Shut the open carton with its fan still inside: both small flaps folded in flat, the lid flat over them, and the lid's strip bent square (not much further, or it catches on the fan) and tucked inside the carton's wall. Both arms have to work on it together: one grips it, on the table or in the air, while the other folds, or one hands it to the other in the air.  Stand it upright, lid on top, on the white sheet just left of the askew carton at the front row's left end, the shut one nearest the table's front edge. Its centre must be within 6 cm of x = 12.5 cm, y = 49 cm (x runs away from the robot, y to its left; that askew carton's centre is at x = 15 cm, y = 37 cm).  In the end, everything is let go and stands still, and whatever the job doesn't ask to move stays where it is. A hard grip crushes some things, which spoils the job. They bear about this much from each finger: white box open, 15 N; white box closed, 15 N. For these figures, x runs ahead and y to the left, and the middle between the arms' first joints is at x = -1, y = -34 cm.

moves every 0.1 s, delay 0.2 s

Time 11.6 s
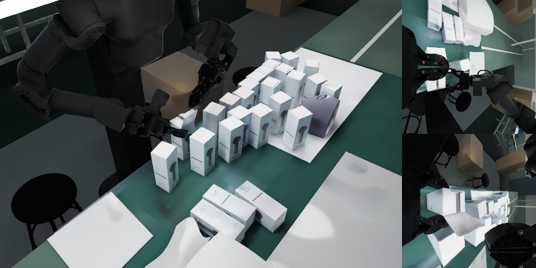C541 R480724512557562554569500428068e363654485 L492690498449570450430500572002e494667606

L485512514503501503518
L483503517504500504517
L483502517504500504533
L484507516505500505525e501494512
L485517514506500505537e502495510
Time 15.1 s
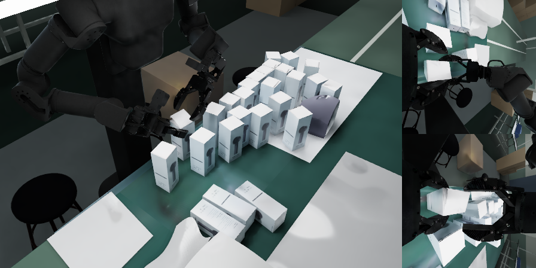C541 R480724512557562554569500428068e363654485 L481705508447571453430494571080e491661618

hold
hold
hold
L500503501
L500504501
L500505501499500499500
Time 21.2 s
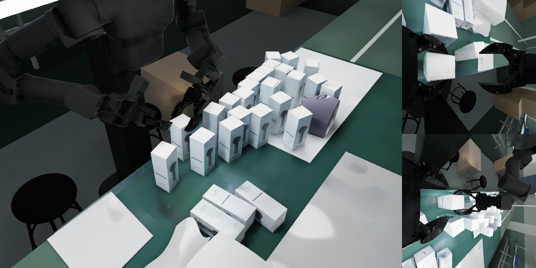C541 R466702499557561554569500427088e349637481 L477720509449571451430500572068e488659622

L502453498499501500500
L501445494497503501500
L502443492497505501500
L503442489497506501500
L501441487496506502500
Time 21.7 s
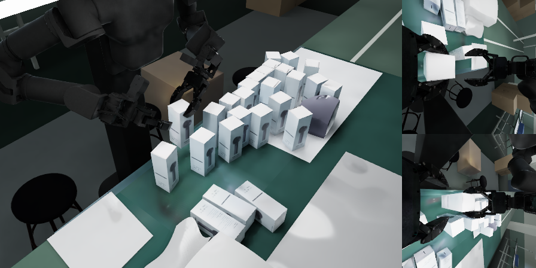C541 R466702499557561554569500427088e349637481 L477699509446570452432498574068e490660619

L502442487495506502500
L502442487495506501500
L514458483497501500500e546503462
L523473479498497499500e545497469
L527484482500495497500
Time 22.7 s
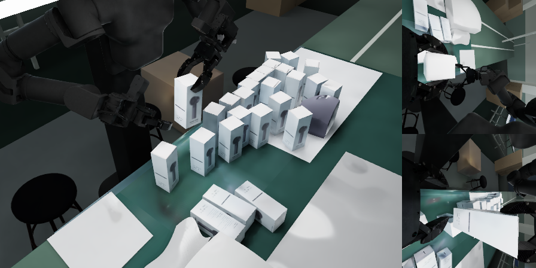C541 R466702499557561554569500427088e349637481 L486665496442565451435499576068e515665593

L512500493500497499500
L509501495
L507500496500498499500e510495499
L506499496e512494499
L506499498
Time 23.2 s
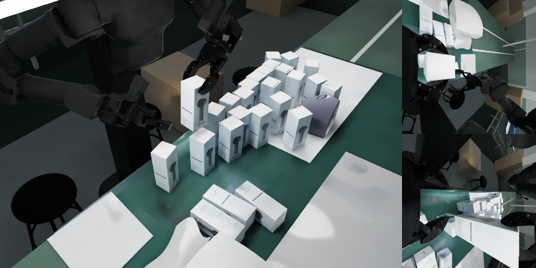C541 R466702499557561554569500427088e349637481 L492665493445566449431500573068e520663592

L506500498500499500500
L506501498501498500500
L505500498
L503500498
L502500499
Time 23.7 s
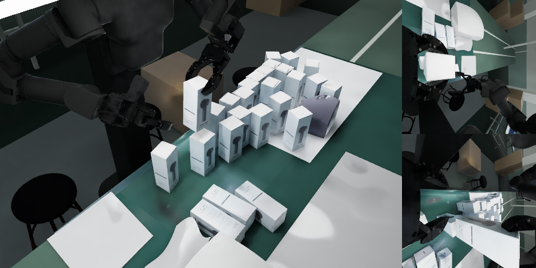C541 R466702499557561554569500427088e349637481 L494665492447567448430499571068e523661591

hold
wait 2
L505499498499498499500e500500501
L519500495499494498500e501499501
L538501491499489497500e502498502
L560501489499483495500e504497502
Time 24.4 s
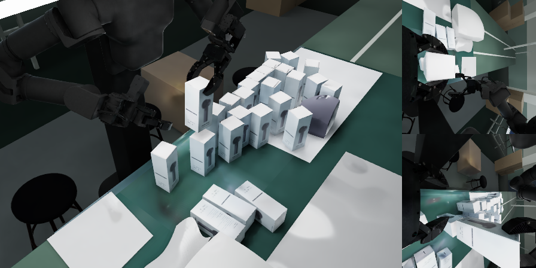C541 R466702499557561554569500427088e349637481 L496665491448567447428500570068e524661591

L580499491499477494500e505496503
L598496497499472493500e507495504
L614492506498468492500e508494504
L626488520498465491500e508493506
L634484538498462492500e508493506
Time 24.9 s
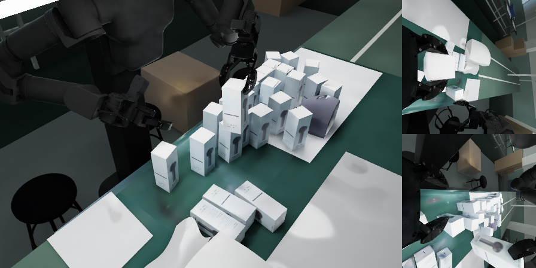C541 R466702499557561554569500427088e349637481 L533664486478569431408510539068e525660592

L638479558497459492500e508492507
L637475580496456492500e508492508
L629473602496455493500e508492509
L615474622496455495500e508491509
L565484579497473497500e505494506
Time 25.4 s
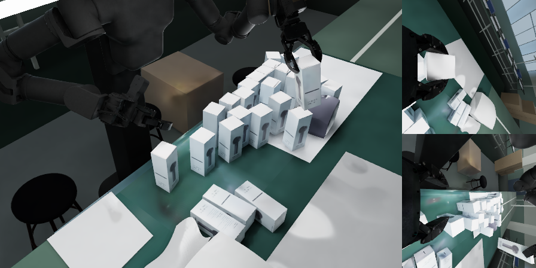C541 R466702499557561554569500427088e349637481 L600655512538564433407523470068e529657595

L553486588497472498500e504494507
L557488622496464499500e504493508
L542489596497472498500e503495507
L526494596496474499500e502495507
L520500626494466501500e502495509
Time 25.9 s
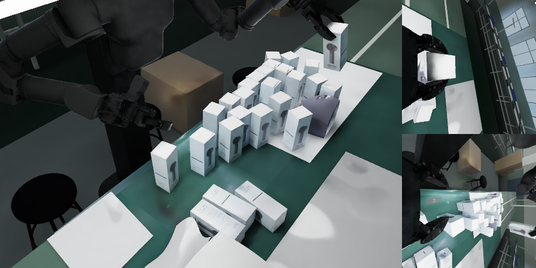C541 R466702499557561554569500427088e349637481 L636647564573558464442524422068e531653599

L511505659493457502500e502493511
L492511644492461503500e502493511
L477518630492465504500e501494510
L467523614492468504500e500495509
L461527597492472505500e500496508
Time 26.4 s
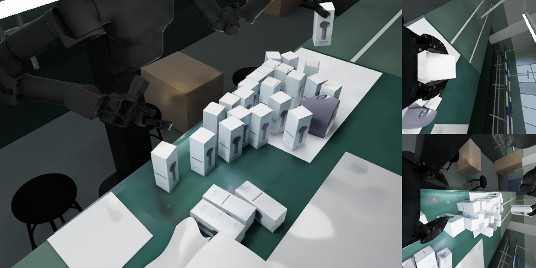C541 R466702499557561554569500427088e349637481 L641651628580560505497513401068e532651603

L459527580492476505500e500496508
L462525563493480504500e500497507
L467521547495484503500e499498505
L475515532496488502500e500498504
L485509519497493502500e500498503
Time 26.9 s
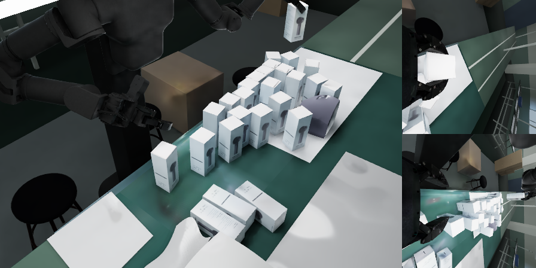C541 R466702499557561554569500427088e349637481 L622665669567569530539502408068e531650606

L494503508499497501500e501498502
L499497504
L500496502
L500496502
L500496502
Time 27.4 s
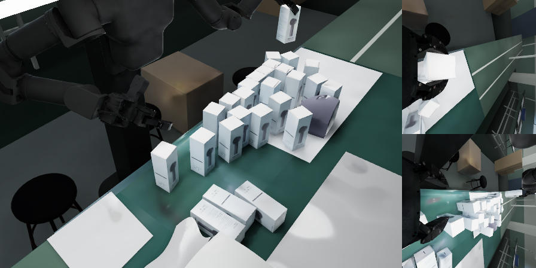C541 R466702499557561554569500427088e349637481 L617669676562571533547500412068e531650607

L500496502
L500497502
L500498501
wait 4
L500512501500498500500
L499524501500495500500
L499538497498493500500
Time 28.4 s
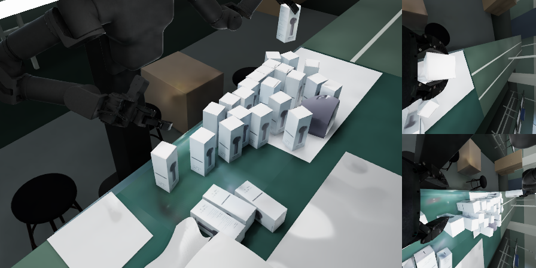C541 R466702499557561554569500427088e349637481 L617668677562571534548501412068e532650606

L500540497498493500500e510506462
L501536496498494500500e510503466
L502537494498494499500
L501538496499493499500
L500537496498494500500
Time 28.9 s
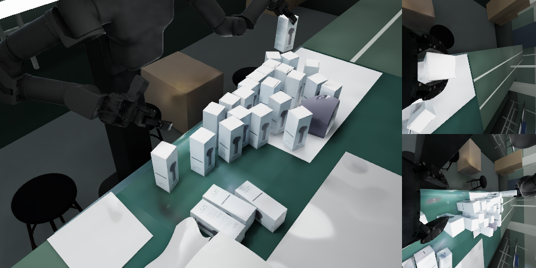C541 R466702499557561554569500427088e349637481 L616684678557570542558501419068e535652592

L501536496498494500500
L500537498499493500500
L501538494498494500500
L501536494498495500500
L501531496499495500500
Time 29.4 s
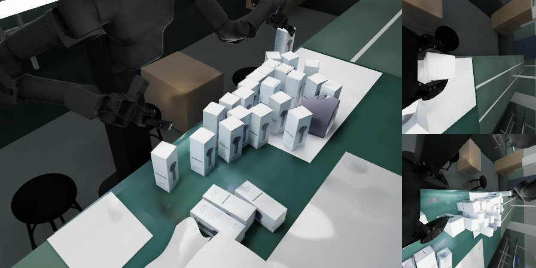C541 R466702499557561554569500427088e349637481 L616701678552570549568501427068e536653584

L500529495499495500500
L501523495499497500500
L501517496499498500500
L501514497
L502512497
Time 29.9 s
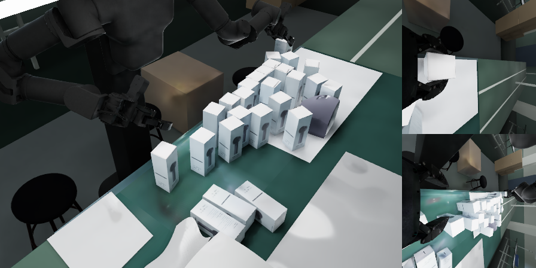C541 R466702499557561554569500427088e349637481 L616714678547571553574501433068e537652581

L501510497
L500508499
L500507499
L501507499
L501506499
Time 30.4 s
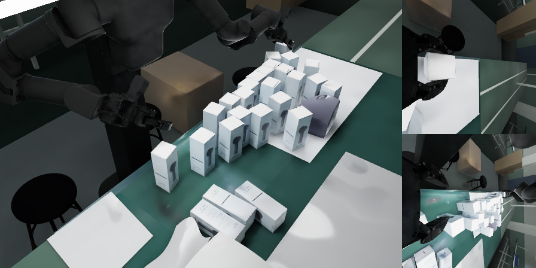C541 R466702499557561554569500427088e349637481 L616718678547571553574500433068e537653582

L500506499
L500505500
L500504499
L501503499
L500502498
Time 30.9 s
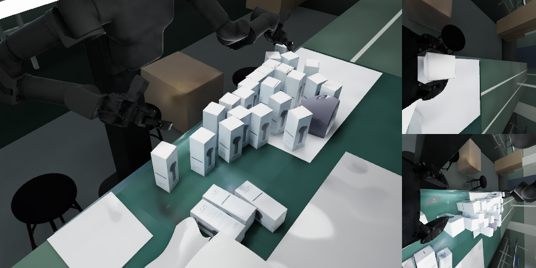C541 R466702499557561554569500427088e349637481 L616720678547571553574500433068e536653582

L500502498
L500502498
L500503498
L500502498
L500502498
L500502498
L500502498
L500502498
L500502498
L500502499
hold
L500501499499500500520
L499501499499500500520
L500499501500500500516
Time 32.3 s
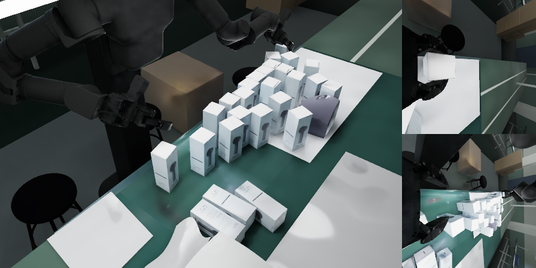C541 R466702499557561554569500427088e349637481 L616721678547571553574500433069e536653582

L500498501501500500507
L500498501
hold
hold
hold
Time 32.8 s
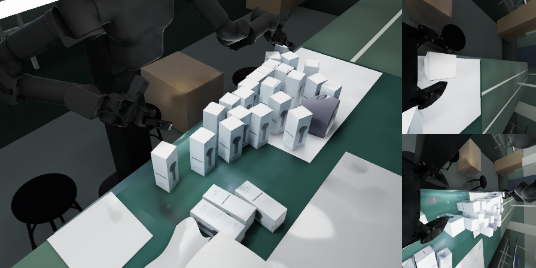C541 R466702499557561554569500427088e349637481 L616721677547571552574500433087e536653582

L500492501
L500486501
L498474497
L496466492
L494460490
L493460488
L494469489
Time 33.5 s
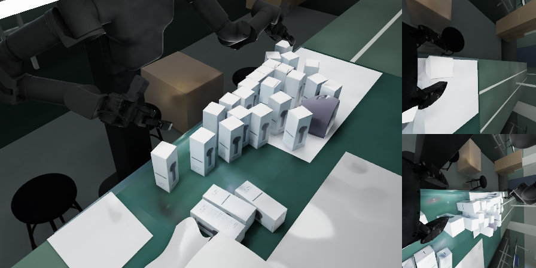C541 R466702499557561554569500427088e349637481 L614710676547571553574501433087e537653579

L496477491
L498489495
L501496498
hold
hold
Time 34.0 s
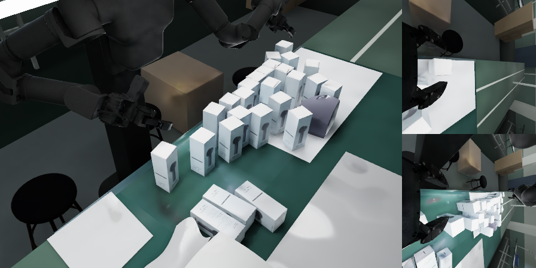C541 R466702499557561554569500427088e349637481 L611698673547570553574501433087e537653574

hold
hold
hold
hold
hold
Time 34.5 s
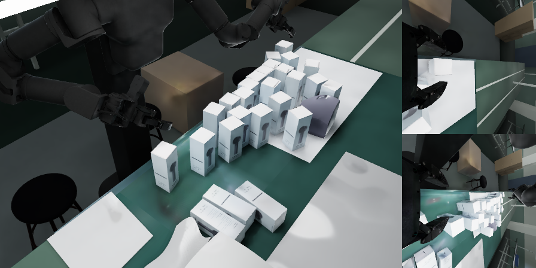C541 R466702499557561554569500427088e349637481 L611698672547570553574500433087e537653574

hold
hold
hold
hold
hold
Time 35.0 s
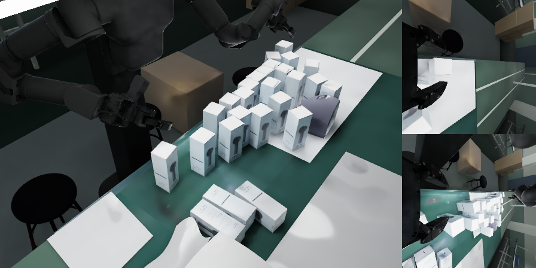C541 R466702499557561554569500427088e349637481 L611698672547571553574500433087e537653574

hold
hold
hold
hold
hold
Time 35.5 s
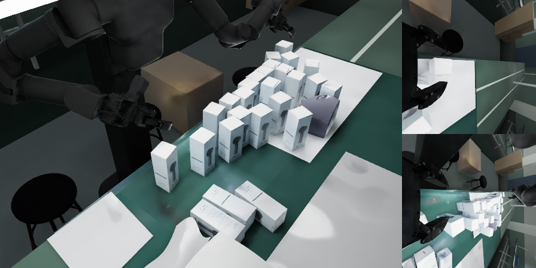C541 R466702499557561554569500427088e349637481 L611698672547571553574500433087e537653574

done
